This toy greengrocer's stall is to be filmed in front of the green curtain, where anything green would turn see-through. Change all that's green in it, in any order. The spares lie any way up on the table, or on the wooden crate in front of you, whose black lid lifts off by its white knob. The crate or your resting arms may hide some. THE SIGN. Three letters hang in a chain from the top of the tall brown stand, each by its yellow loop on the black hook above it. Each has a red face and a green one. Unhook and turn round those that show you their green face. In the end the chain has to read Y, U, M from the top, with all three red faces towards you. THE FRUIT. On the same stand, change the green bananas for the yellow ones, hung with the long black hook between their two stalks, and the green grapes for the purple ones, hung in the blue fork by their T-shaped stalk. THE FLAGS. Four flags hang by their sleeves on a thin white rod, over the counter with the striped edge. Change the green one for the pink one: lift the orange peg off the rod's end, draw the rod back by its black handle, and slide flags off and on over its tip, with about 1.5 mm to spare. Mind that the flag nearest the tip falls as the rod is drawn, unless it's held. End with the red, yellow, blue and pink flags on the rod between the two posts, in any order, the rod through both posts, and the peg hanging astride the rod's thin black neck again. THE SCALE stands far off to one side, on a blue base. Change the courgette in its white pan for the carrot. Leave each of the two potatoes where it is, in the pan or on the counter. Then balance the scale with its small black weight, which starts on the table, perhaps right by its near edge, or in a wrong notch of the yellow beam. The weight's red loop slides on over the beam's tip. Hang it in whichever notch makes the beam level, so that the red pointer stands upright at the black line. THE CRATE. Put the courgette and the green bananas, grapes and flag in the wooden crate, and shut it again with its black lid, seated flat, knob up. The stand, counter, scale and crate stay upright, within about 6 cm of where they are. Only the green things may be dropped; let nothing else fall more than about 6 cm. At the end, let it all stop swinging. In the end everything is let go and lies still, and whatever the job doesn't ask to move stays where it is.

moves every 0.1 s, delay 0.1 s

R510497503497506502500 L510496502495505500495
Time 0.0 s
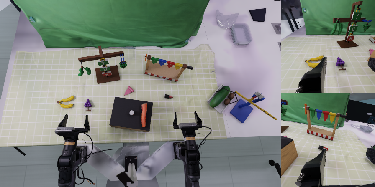C572 R577722292505528596599486498099 L428724288505534594600500495099

R520494506493512504500 L519492504489511501495
R529489510493518507500 L528485507486515501492
R534483512494520507500 L533481508486518501494
R531484512496518506500 L534483509487517501493
R527487511497515505500 L534485508488516502500
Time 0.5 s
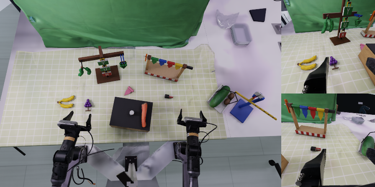C572 R586720295521538590598492480099 L436719291518548586598500479088

R528489511498514505500 L537487509488516502493
R532490512498516506500 L541487509488517503494
R523492509499511504500 L528492506492511503500
R526492509499512504500 L529493506492511503494
R532493509498514505500 L534493506491512504495
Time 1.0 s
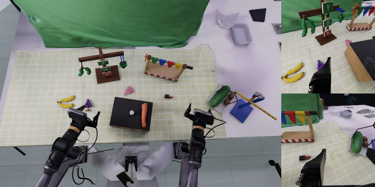C572 R597716300536545582592499460099 L450714296534562571591499458076

R529493508499513504500 L530493505492511503500
R525491507501511503500 L533496504493511504494
R522491505502509502500 L537498504492512505494
R519491505502508501500 L535499503492511504500
R512493504501505500500 L536501502493511505494
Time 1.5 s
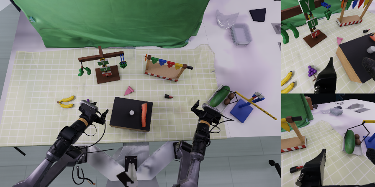C572 R607714302545548575585503447099 L462712300540571558583498444069

R506496503 L540503499492512506494
R503498502 L540504498493511506500
R502499502 L540506497493511506500
R501499502 L541509495493511507500
R500499502 L542509494494511507500
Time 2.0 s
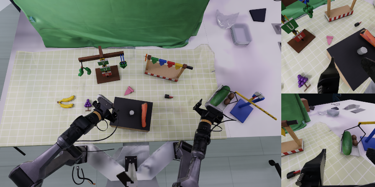C572 R609713303548548574583504444099 L478714301542580543573498432063

R500499502 L540509492494510507500
L534509492495509506500
L528508492496507505500
L523507493497506504500
L519506494498505503500
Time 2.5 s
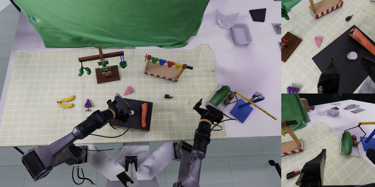C572 R609712303548548574583503444099 L493718300539587531564498423063

L513503495499503502500
L511501495499503502500
L510500495
L510500495499503501500
L510499495
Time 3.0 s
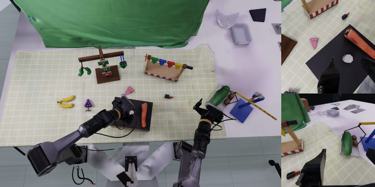C572 R609712303548548574583503444099 L498719299538588528560499420063

L510499495500503501500
L511499495500503501500
L508500496
L505500497
L503499498
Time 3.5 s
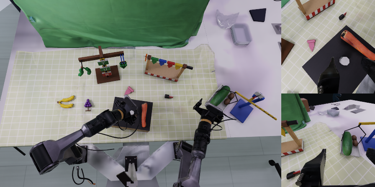C572 R609712303548548574583503444099 L501719298538589526558499419063

L502499498
L502499498
L502499499
hold
hold
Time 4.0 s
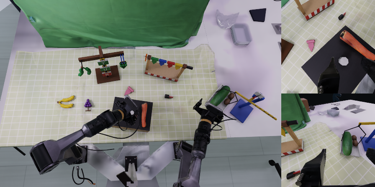C572 R609712303548548574583503444099 L501719297538589526558499418063

hold
hold
L500511500500500500487
L501522500499500500487
L501529500499500500490
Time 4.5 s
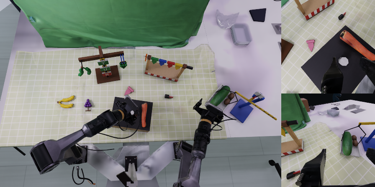C572 R609712303548548574583503444099 L501720297538589526558499418054

L501530500500500500495
L501523500
L501517501
L501509501
L501505500
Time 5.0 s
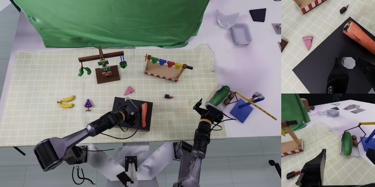C572 R609712303548548574583503444099 L501729297537589525558499418046

L500503500
L500503500
L500503500
L500503500
L500502500
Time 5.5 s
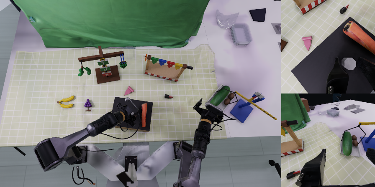C572 R609712303548548574583503444099 L502730297537589526558499418046

hold
hold
hold
L499500500500500499469
L499500500500500499469
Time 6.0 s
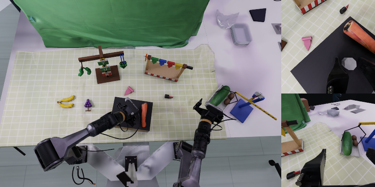C572 R609712303548548574583503444099 L502730297538589526558499418039

L500500500500500500483
L500499500500500500491
L500499500500500500492
L500499500500500500492
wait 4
R506510508499500503500 L500489500
R513520515497501506500 L501479500
R515518516498502506500 L509480498
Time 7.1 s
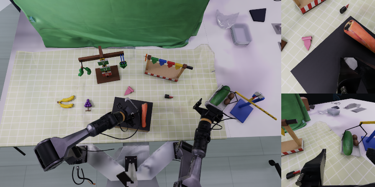C572 R610715305547550573583504444099 L501730297537589526558500418024

R514511513500502504500 L518482497500500500490
R510504509 L531489495
R508500505 L539496495
R505499503 L537499495
R504499502501501500500 L539498495
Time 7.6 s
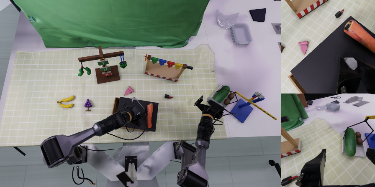C572 R614719309546554571582506443099 L511726296536590524557500418024

R504500501 L541496494
R504501501 L545495494
R503500501 L532495496
R505504502500501501495 L532495496
R508508503499502502495 L536494495
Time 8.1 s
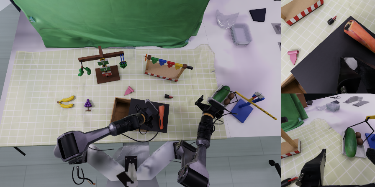C572 R615720310546554571581507442098 L526727294535590524557500418024

R510510504499503503500 L543494493
R507506503500502502500 L531494495
R512510503500504502500 L531495495
R518514504500505502500 L535494495
R524518505500507502500 L543494493
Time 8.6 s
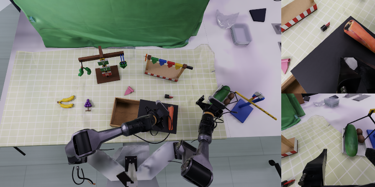C572 R618726312545558568579509440094 L540728293535590525558500418024

R518512503500505501500 L530494494
R522514500500507500500 L529496494
R527520499499508500500 L533496495
R528521498498509500500 L535496495
R526515496500509499500 L531507494
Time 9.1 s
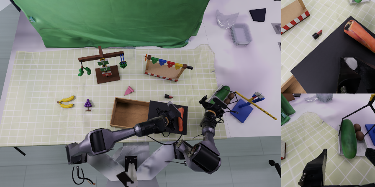C572 R626734313549562562574509433094 L554728291535590525557500418024

R524509495501508498500 L527518494501500497490
R517503496501506498500 L518529496501500497490
R510500497501503498500 L512532498501500496490
R506498498 L508527499501500496490
R504498498 L506523500501500496490
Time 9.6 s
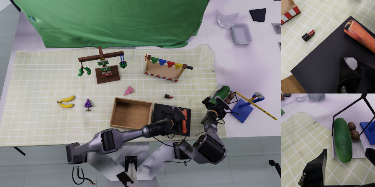C572 R633738313553561558569509428094 L561740290534591525558500418024

R503498498 L506518501501500496490
R503498498 L506514502501500496490
R502499499 L505511502501500497490
L505507502
L504505502
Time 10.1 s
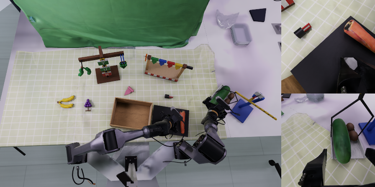C572 R633738313554561558568509427094 L561750290535590525558500418024

L504504502501500497490
L504502502501500497490
L504503502
L504503502
L504502502
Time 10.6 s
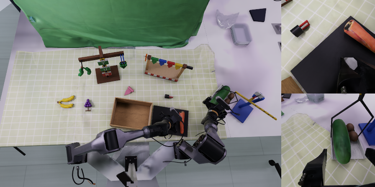C572 R634738313555560558568509427094 L562753290536590525558500418024

L503501502
L502500501
L501500501500500499527
L501500501500500499527
L501500501500500499517
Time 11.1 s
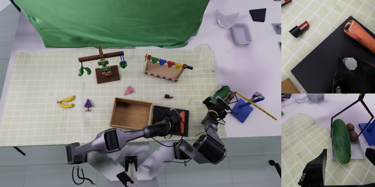C572 R634738313555560558568509427094 L562753290537589525558499418040

hold
hold
hold
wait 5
R504509505498500501490 L500479501501500499500
R509518510497500501490 L499459501
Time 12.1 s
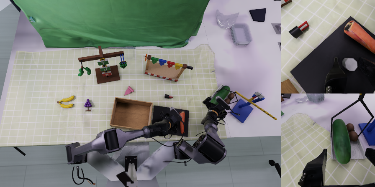C572 R634738313554561558568508427092 L563753290538589525558499418049

R514519515498500500490 L489442505501498497500
R517514517499501498494 L480432507500496496500
R517510518 L463435510499493496500
R516508517501500497500 L449443512498491498500
R514504514 L439452512498489498500
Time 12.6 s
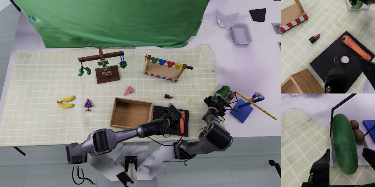C572 R639746318555563555567506426080 L556731293541586529561498421049

R512500511502500498500 L435455510498489498500
R508498508 L431461508498488497500
R504497505 L428465506498489497500
R502497503 L425473511498489498500
R502497502 L425479517499489498500
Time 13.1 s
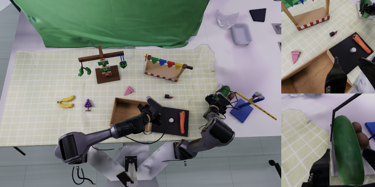C572 R642748321556562555567505426080 L525711296541585535573492432049

R502497502 L426487526498489498509
R502497502 L429493531498490499509
R502498502 L432496532499491498512
R501499501 L433498531500492497508
L432498527502491496511
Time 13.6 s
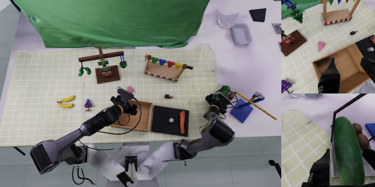C572 R642747321556561556568505427080 L496708307536584540583491445064

L431497524504490495508
L429497518506489495512
L428498514508488495509
L427499508510486496513
L427499504511484497509
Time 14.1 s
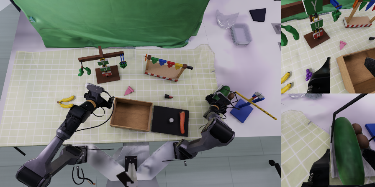C572 R642747321556561556568506426080 L463709314532579552591489461084

L427500498513482499512
L427502494514481501508
L432504490513480503500
L437505487513480504500
L452506488509484504500
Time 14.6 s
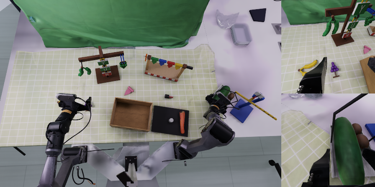C572 R642747321556561556568506426080 L432711310512569571599496487097

L464506490507488504500
L481502495504493502500
L493500499503497500500
L499497501
L501497501
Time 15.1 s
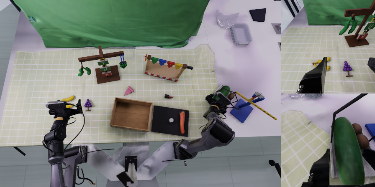C572 R642747321556561556568506426080 L420713305499564577600501501097

L501497500
L501498500
L501499500
L502499500
hold
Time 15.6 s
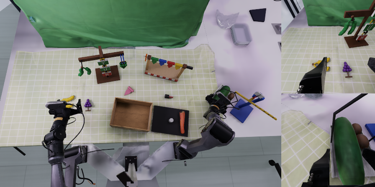C572 R642747321556561556568506426080 L420712305499563578600500501097

hold
hold
hold
R500500500500500500460
R500500500500500500460
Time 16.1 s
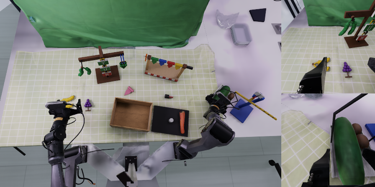C572 R642747321556561556568506426072 L420712305499563578600500502097

R500500500500500500476
R500500500500500500490
R500500500500500500490
R500500500500500500490
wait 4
R500487500500500499490
R500474500501500498490
R497468498
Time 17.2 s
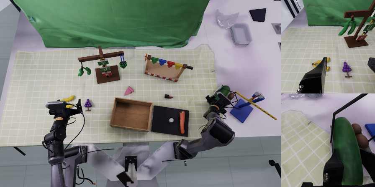C572 R642746321556561556568505427051 L420712305499563577600500501097

R494466497
R484475488
R476483480
R469491473
R466496469
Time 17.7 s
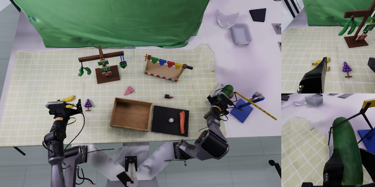C572 R638735317558558557567505426051 L420712305499563577600500501097

R466496469
R476497479
R475497479
R472496476
R475498479
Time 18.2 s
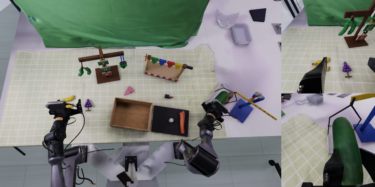C572 R627733306558558557567505426051 L420712305499563577600500501097

R477500484499498502490
R477499488499496502490
R475498493499494501490
R474499497499493502490
R471496506500489502490
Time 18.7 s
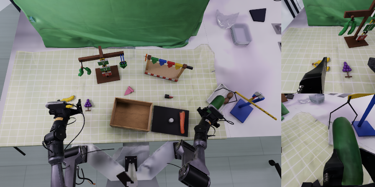C572 R619731299557558558568505427051 L420712305499563577600500501097

R468494514500485502490
R465491525501481501490
R465487533503478501490
R472486529504482501490
R469486529504481501490
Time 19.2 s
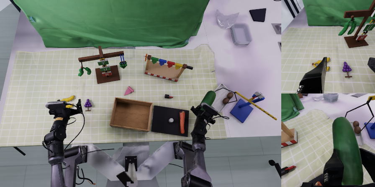C572 R608728306544558568582506443051 L420712305499563577600500501097

R466486530503480501490
R469487526503482501490
R466488525502481501490
R462489525502480501490
R465490521501482501490
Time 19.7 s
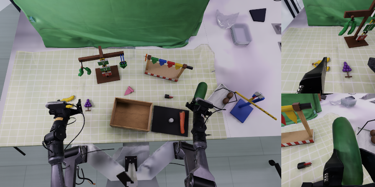C572 R598724313530556577591507460051 L420712305499563577600500501097

R463490520501481501490
R459489519501479501490
R464491516500481501490
R460491514500480501490
R456491514500479501490
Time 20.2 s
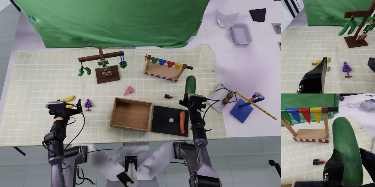C572 R586720320511555582598507482051 L420712305499563577600500501097

R462492511500483501490
R460492508499482501490
R456491507499480501490
R462493505499483501490
R459494503498481501490
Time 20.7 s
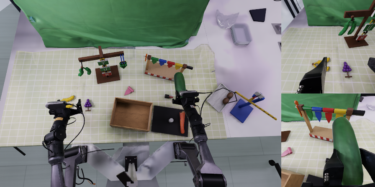C572 R571718323492556582600506505050 L420712305499563577600500501097

R456494501498479500490
R463494500498483500490
R460495497497481500490
R457495495497480500490
R464496496498483500490
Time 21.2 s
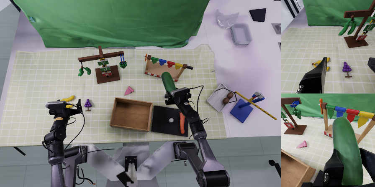C572 R558716323475558577596505528050 L420712305499563577600500501097

R462496493497482500490
R458496490497480498490
R466496491497484499490
R465498487496482498490
R461498485495480498490
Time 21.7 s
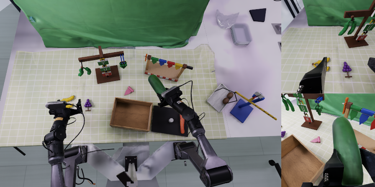C572 R544715321459562567587504549050 L420712305499563577600500501097

R469498487496484499490
R468498483496483498490
R464499480496481497490
R460499475495477496490
R460500472494476495490
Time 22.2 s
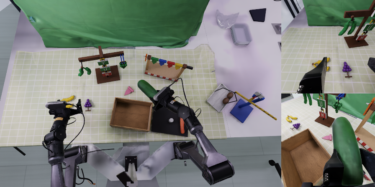C572 R532714315448566554574503568050 L420712305499563577600500501097

R463500469494476493490
R465501468494476492490
R469502466494477492490
R472503465494477491490
R475503465494478490490
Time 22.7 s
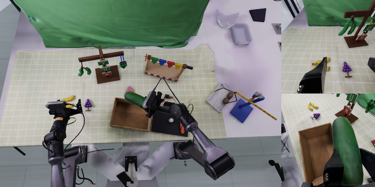C572 R519714304442575532549501587050 L420712305499563577600500501097

R478503465495478489490
R482508465495479488490
R485513464496479487490
R489524470496483489490
R492531476497487491490
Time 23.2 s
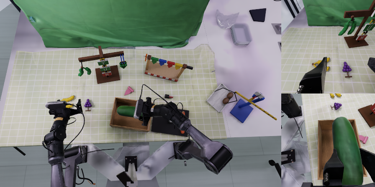C572 R511718291448584513522499598050 L420712305499563577600500501097

R496525484497492494490
R498525491499495497490
R499523495500497499490
R499523496
R498519496
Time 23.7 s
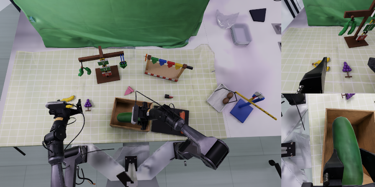C572 R510728287454588507514499599050 L420712305499563577600500501097

R498515496
R498512496
R498511496
R498510496
R498510496
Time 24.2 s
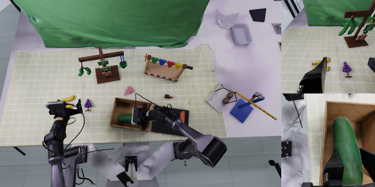C572 R510734287453588507513499599050 L420712305499563577600500501097

R498510496
R498508496
R498504496
R499502495
R499501495
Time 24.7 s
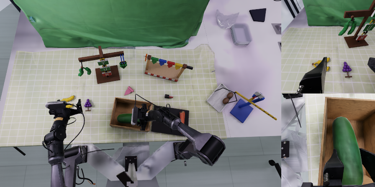C572 R510737287453588507513499599050 L420712305499563577600500501097

R499501495
R499501495
R499501496
R499500497
hold
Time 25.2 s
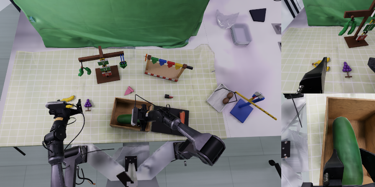C572 R509737286453588506513500599050 L420712305499563577600500501097

hold
hold
R500500499500499500514
R500500499500500500514
R500500499500500500509
hold
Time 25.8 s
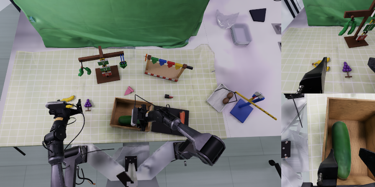C572 R509737286453588506512500599063 L420712305499563577600500501097

hold
hold
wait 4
R501487500
R501474500501500501500
R507470504501503501500
